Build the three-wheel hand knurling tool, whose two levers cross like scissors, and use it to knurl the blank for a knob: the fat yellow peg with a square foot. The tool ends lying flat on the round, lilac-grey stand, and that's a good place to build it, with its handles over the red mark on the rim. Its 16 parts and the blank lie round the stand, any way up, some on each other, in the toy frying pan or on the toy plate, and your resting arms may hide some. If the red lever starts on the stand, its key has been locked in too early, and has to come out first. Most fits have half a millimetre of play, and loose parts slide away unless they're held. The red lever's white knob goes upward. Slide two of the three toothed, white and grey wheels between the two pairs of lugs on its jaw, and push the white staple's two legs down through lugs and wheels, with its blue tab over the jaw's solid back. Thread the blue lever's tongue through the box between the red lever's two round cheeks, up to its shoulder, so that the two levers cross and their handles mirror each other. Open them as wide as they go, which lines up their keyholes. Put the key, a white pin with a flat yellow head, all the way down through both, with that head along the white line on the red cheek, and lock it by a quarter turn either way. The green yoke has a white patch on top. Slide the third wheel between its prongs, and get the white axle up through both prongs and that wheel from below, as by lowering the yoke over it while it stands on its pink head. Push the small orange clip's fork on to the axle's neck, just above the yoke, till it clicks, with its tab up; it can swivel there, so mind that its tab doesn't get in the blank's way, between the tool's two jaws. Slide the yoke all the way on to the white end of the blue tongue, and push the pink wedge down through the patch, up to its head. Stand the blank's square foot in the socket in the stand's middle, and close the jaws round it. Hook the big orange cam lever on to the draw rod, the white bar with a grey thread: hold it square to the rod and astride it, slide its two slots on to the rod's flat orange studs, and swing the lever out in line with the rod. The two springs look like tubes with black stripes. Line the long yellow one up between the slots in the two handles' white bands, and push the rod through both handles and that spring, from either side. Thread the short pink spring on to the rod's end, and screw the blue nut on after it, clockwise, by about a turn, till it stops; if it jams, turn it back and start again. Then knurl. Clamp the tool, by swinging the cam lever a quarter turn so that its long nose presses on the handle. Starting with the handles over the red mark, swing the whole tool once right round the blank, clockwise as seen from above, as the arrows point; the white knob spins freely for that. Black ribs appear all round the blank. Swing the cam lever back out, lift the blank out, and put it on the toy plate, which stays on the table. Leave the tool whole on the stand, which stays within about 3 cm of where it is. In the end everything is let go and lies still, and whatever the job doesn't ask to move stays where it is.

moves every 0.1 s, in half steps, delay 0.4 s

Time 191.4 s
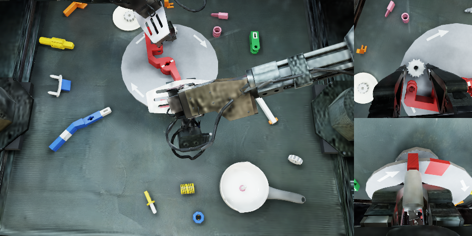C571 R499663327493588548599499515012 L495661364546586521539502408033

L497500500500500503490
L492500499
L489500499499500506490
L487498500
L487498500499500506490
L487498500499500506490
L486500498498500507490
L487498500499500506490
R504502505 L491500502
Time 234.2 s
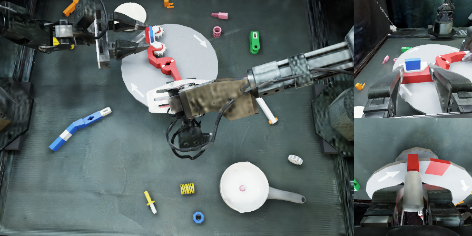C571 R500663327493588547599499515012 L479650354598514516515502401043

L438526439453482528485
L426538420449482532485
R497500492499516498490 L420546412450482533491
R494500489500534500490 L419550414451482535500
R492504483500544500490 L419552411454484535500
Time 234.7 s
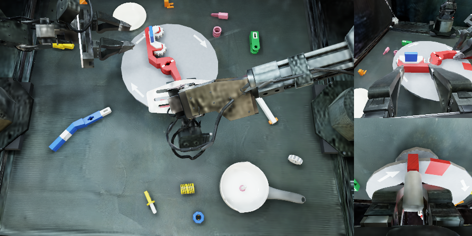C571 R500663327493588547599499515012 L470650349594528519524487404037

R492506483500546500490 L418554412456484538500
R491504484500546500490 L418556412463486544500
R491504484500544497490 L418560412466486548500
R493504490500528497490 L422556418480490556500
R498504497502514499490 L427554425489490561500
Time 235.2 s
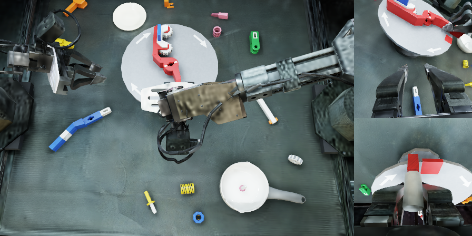C571 R499662324504588547600500492012 L451661329579559515544461419028

R498504501 L442546434500488563500
R498504501 L453540442509488561500
R498504501 L470534460516486553500
R498504501 L483528471517484545500
L497514482511490524500
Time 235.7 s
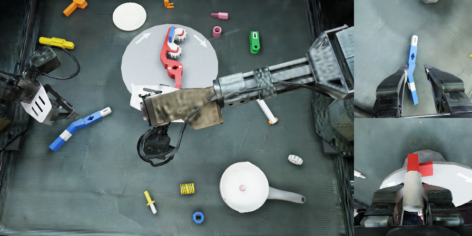C571 R498662322513588546596499474012 L433676312545589510568474431028

L504504489504496509500
L510498493
L511496494
L511494494
L511496494
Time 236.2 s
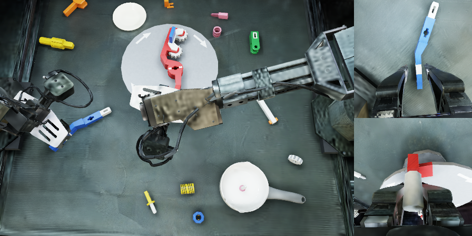C571 R498662322514588546596499473012 L428682307515596522577503436028

L506496495
L505498496
L503498498
hold
hold
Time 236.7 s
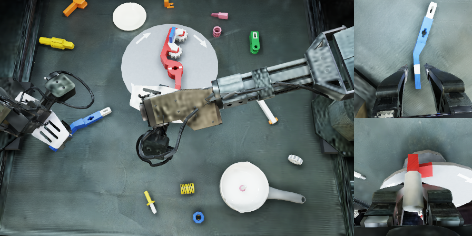C571 R498662322514588546596499472012 L428681307515596522577502436028

hold
L501516502
L502532503498500501500
L500540507
L497540512
L495536514
L497534515
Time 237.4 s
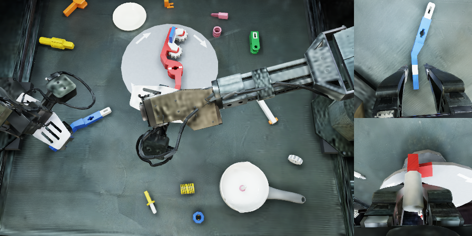C571 R498662322514588546596499473012 L430683306516596521577501436028

L496524511
L493514510
L492506509
L490506510
L490504510
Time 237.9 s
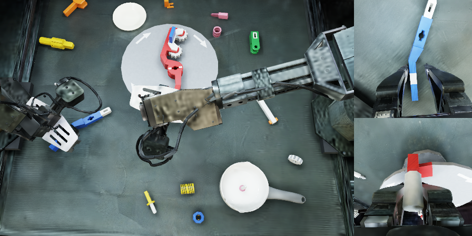C571 R498662322514588546596500472012 L431690307516597521577501436028

L490504507
L494504505
L495502504
hold
hold
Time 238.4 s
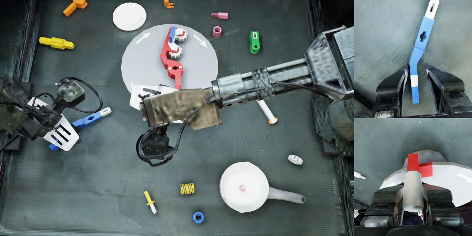C571 R498662322514588546596500472012 L431690307515597521577502436028

hold
hold
L500500500499500498472
L500500500499500498472
L502500499500500500486
L502498499500500500489
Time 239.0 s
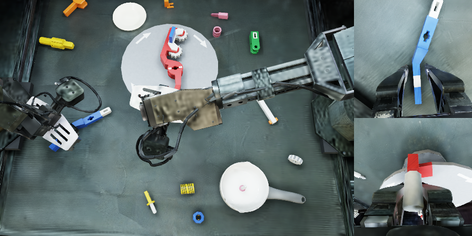C571 R498662322514588546596500472012 L430691308515597521577502436028

L500500500500500500489
L502500499500500500489
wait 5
R498500501499500498514
R499500498500500500514
R499500498500500500511
R499504498
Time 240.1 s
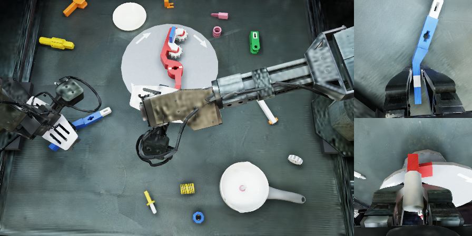C571 R498662322514588546596499472012 L430691308515597521577502436012

hold
hold
hold
R497476490
R495452476
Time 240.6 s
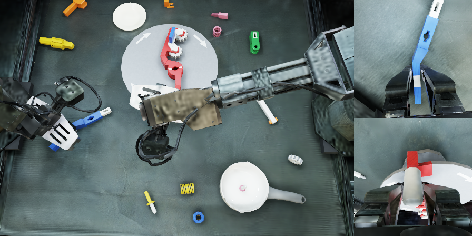C571 R498662322514588546596499472024 L430691308515597521577502436012

R495444474498498501500 L500480500
R494444472496498505500 L500462500
R495446474494498509500 L504440502497502492490
R495442481495500514500 L507430502492504483490
R495430481493502520500 L529408511491506474490
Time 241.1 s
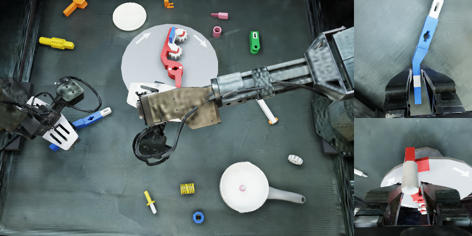C571 R497656321514588546596500471024 L430690308515597521577502437012

R495422481491504524500 L546390520491506469490
R495414481489510529500 L566384530496504475490
R495410481489512531500 L581386536503506485490
R497408487486518534500 L596406543509508498490
R497406490481522535500 L602428545509508508490
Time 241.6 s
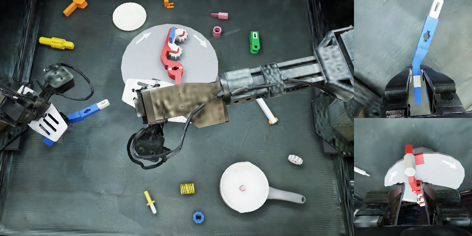C571 R496646317507590543595507469024 L434673309528595515574488434012

R497400500475538539500 L596470543508506517490
R497396510468550544500 L585500538507506522490
R499404528464562542500 L562520528506504521490
R501420537462566536500 L546526520502502516490
R502444536465562527500 L530524513502502509490
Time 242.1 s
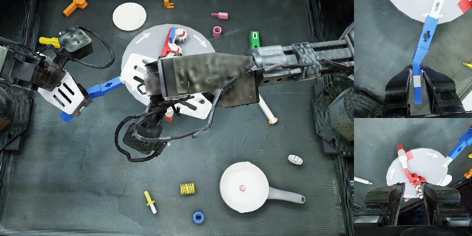C571 R494630314491594532585524453024 L453655317529594518571491430012

R502460536469554519500 L523518510
R503472528473544513500 L522512509
R504476525479538511500 L523508510
R504482525479538509500 L517502509
R504484525479538509500 L509500508
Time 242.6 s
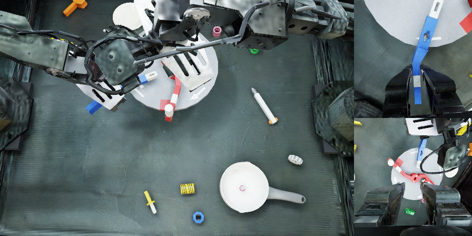C571 R494616320480597515546522414024 L462661321517597519570502429012

R506492534476544505500 L504498505
R505496539474550505500 L501498504
R505504549468562502500 L502498503
R504512555463570498500 L502498503
R504524558461572495500 L502498503
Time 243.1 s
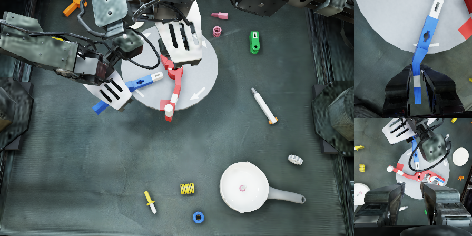C571 R494615324479598506519510402024 L464663322518597519570502429012

R502532559458574492500
R504538558459572489500
R506544554458572484500
R506550554458570482500
R506554551459570479500
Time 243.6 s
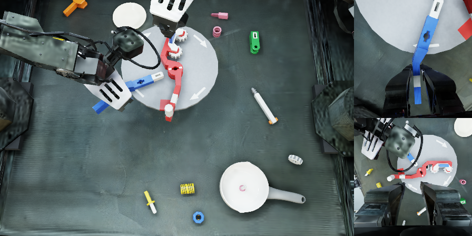C571 R495617336479597490462482409024 L465663322518596519570502428012

R506558551456568476500
R508560550455568474500
R506562548454566472500
R507564545455566471500
R505568539454564470500
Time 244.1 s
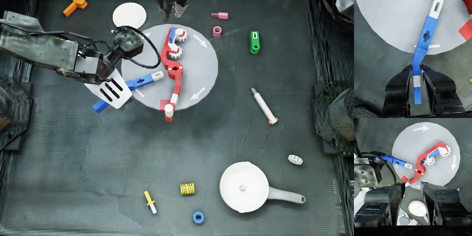C571 R495627348481594471417469453024 L465663323518596520570502428012

R504568532453560468500
R501562514458548472500
R500552503465536474500
R499540488478518484500
R497530482490508493500
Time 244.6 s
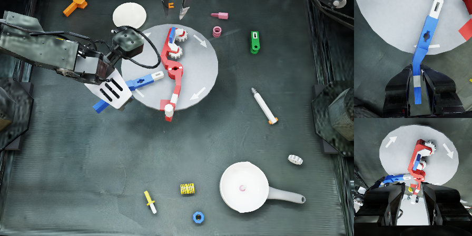C571 R495641358482585450402485510024 L465663323518596520570502428012

R497524480496502498500
R496520478
R496516475
R496512475
R495512474
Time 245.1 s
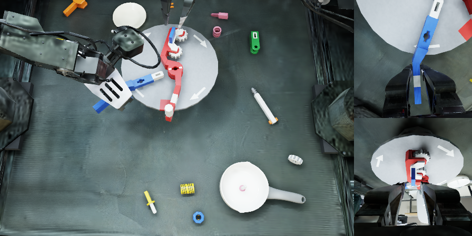C571 R494650358482579441404499528024 L465663323518596520570502428012

R495512474
R497502480
R499492483
R500488487
R501488489
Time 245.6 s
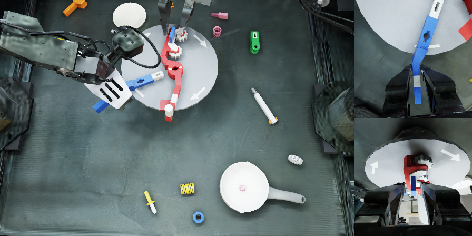C571 R493656355483579441404500528024 L465663323518596520570502428012

R501486489
R501486489
R500488493
R498492494
R500496497
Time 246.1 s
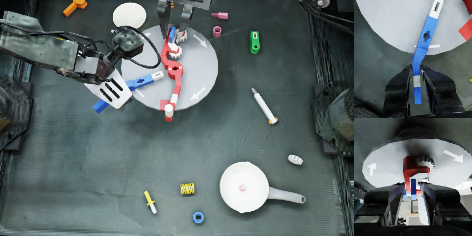C571 R493656354483579441404500528024 L465663323518596520570502428012

R500496500
hold
hold
hold
R500500500498500501475
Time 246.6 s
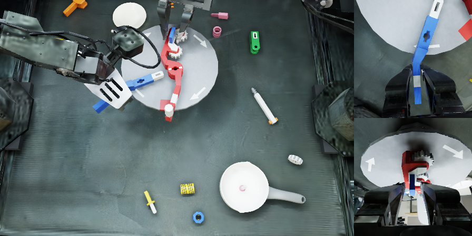C571 R493655353482579441404499527024 L465663323518596520570502428012

R501500502500502500475
R501500502500500500488
R501500502500500500493
R501500502499500498493
R500502503500502500493
hold
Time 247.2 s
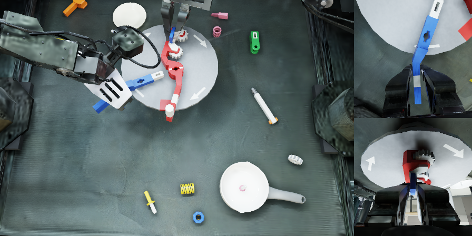C571 R493655353482578440404499527007 L465663323518596520570502428012

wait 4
L506500501
L510500500498498501490
L514502499
L516506501
L510506503
L504506502
L500506503
L500506503
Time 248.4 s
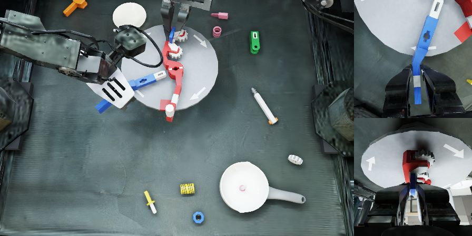C571 R493655353482578441404499528007 L467662322518596519570501429012

L500508503
L501506502
L500504503
L498504501
hold
hold
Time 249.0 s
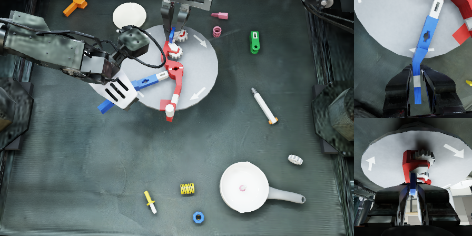C571 R493655353482578440404499528007 L468662322518597519570501429012

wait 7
L502502503
L505504506
L508502507
L509502506
L518500507
L521502511
L525502513
L528500514
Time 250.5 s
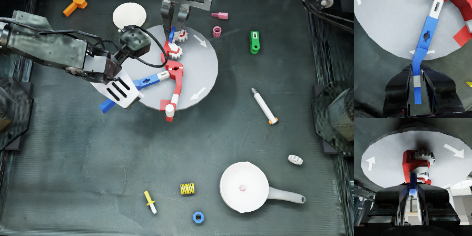C571 R493655353482578440404499528007 L469663323518597519570501429012

L529500515
L529502515
L527502512
L530500513
L527500515499508498490
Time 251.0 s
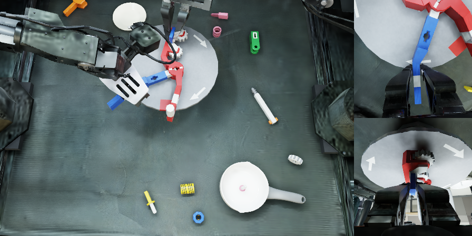C571 R493655353482578440404499528007 L473663325518597519570501429012

L522502519500516500490
L520500520499518498490
L519502518500516500490
L515500513499514498490
L513500513500514500490
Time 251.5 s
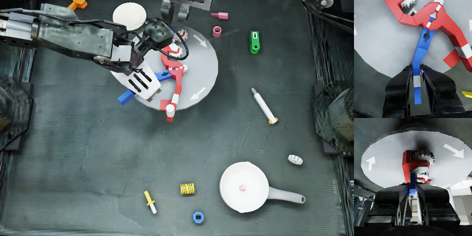C571 R493655353482578440404499528007 L479663328519597518566501425012

L514500512499512498490
L514500512500512500490
L513500510500510500490
L508500507500506500490
L504502502
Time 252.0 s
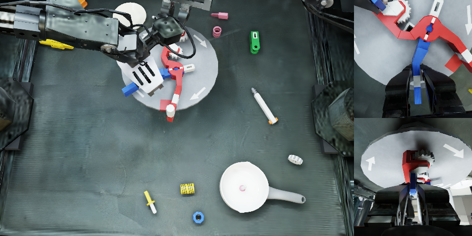C571 R493655353482578440404499528007 L482663332521597516556501417012

L504502502
hold
hold
hold
hold
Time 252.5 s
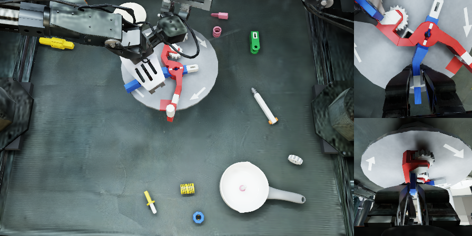C571 R493655353482578440404499528007 L484663333521597515552501415012

hold
hold
L502500503
L504500502500502500490
L505500504
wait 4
L498502501500500500514
L501502502500500500509
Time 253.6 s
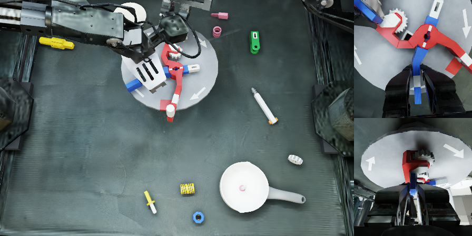C571 R493655353482578440404499528007 L484663333522597514552501414012

L500500500500500500506
hold
L499494498
L499496498
L494468495
L487442490
L489418486504504492500
L491410482508508484500
L496434458521530469500
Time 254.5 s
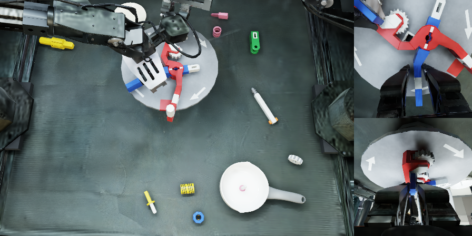C571 R493655353482578440404499528007 L484663334520597514552502415021

L497460434533548457500
L499494410535564453500
L499512400532570456500
L497528397527572459500
L494538394524576462500
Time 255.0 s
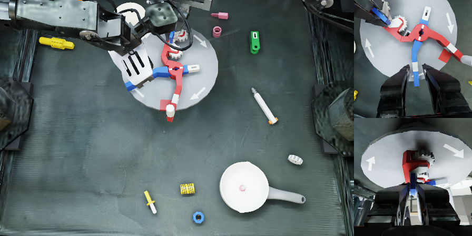C571 R493655353482578440404499528007 L482649328538590521540505408021

L492550385514580466500
L492556380510582470500
L490566374500584477500
L485578368495588486500
L483588372486588495500
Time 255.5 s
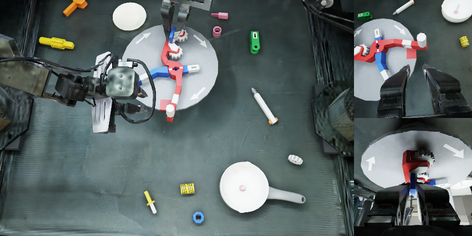C571 R493655353482578440404499528007 L482653306573568506489520403021

L483594382478584501500
L484592407472574509500
L490580422469564512500
L495568454473548513500
L497560477477534515500
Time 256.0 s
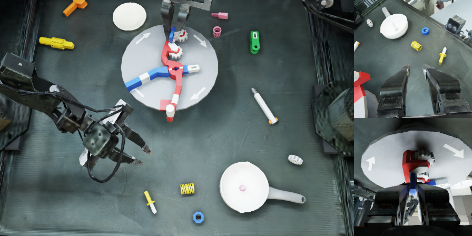C571 R493655353482578440404499528007 L481666281571558459438522425021

L500534493486516511500
L500516500492506506500
hold
hold
hold
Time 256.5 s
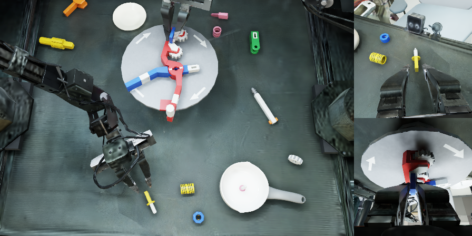C571 R493655353482578440404499528007 L479683268541551424411504455021

hold
hold
hold
hold
hold
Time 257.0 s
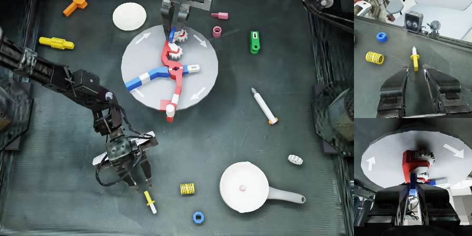C571 R493655353482578440404499528007 L479683268539550423410503456021

hold
L501514489
L505524481
L505528474501502502500
L504526472
L505526474
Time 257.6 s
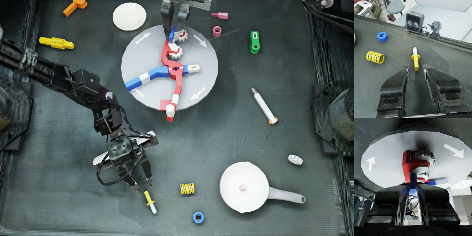C571 R493655353482578440404499528007 L480684268540550423411501454021

L505524476
L501516482
L499506488
L497502492
L498500494
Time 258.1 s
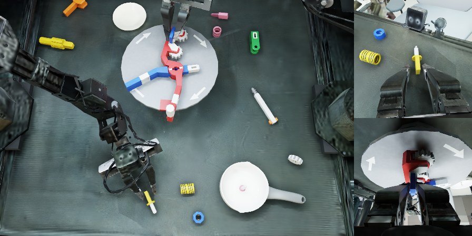C571 R493655353482578440404499528007 L482689264540550423411500454021

L495500494
L495500494
L495500494
L496500495
hold
L498502497
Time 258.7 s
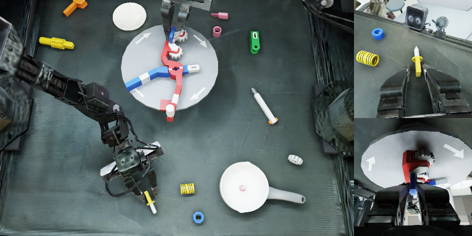C571 R493655353482578440404499528007 L482690263540550423411500454021

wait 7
L500500500502500499480
L500500500502500499480
L501500504500498500492
L501500504500498500493
L501500504500498500493
L502500506500498500493
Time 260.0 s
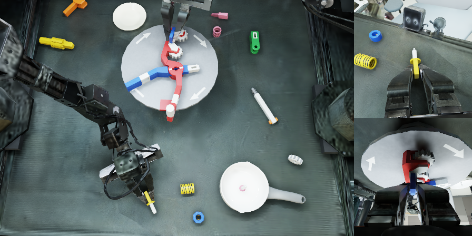C571 R493655353482578440404499528007 L481690262539550423410502456007

hold
hold
hold
hold
L502498503
L502500503
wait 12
L498480501
L498462501
L502438499503502490493
L504424499507502480493
L507404510520502457493
L510392520532502440493
L514392532540500434493
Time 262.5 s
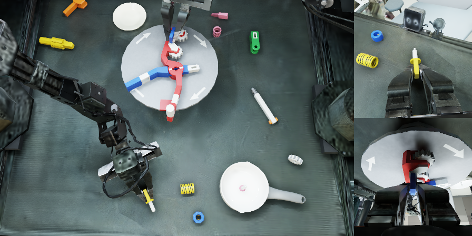C571 R493655353482578440404499528007 L481686263540551424411503455007

L514400537546500435493
L513410543551498438493
L514418547553496444493
L516424553558496451493
L518426559562496455493
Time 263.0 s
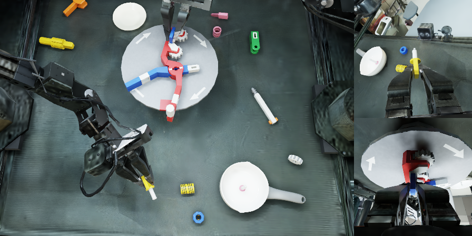C571 R493655353482578440404499528007 L484666271561549437422552465007

L519432564566494462493
L519432564568494468493
L519438568571496478493
L525436572572496482493
L530438575574496488493
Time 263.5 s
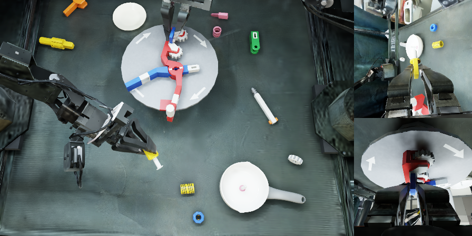C571 R493655353482578440404499528007 L487650287581546463452588503007

L524452547548502496493
L525454552546502505493
L527454565551504514493
L530452583556504520493
L529466584555508529493
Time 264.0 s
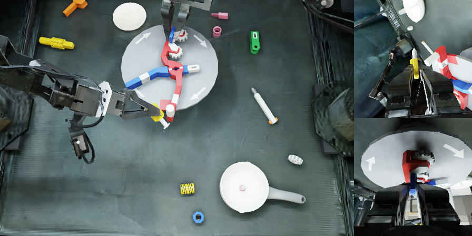C571 R493655353482578440404499528007 L490641304586550492461576552007

L529476581551514534493
L530494578544524542493
L528508577540530545493
L526532563526532548493
L522550549518534547493
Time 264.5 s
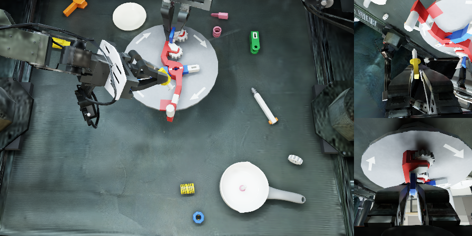C571 R493655353482578440404499528007 L493634322575565511457535584007

L517556525507526535493
L514552509500516523493
L515536496500508510493
L514526492
L512510493
